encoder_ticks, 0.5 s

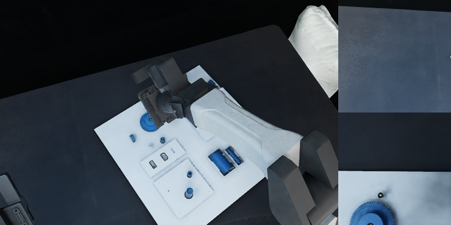R joints 16 120 94 -30 0 0, 481 -116 55, 55 15 -82, 26 -96 0, 48. L joints 0 71 69 -41 0 -1, 330 251 208, 73 0 -69, 1 -100 1, 74. Camera 148 7 755, 42 -18 -89, -37 -93 1
2227,3413,3115,1712,2052,2051,48,2051,2861,2837,1578,2048,2037,74

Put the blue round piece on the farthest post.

2146,3345,3060,1693,2052,2049,40,2051,2861,2837,1578,2048,2037,74
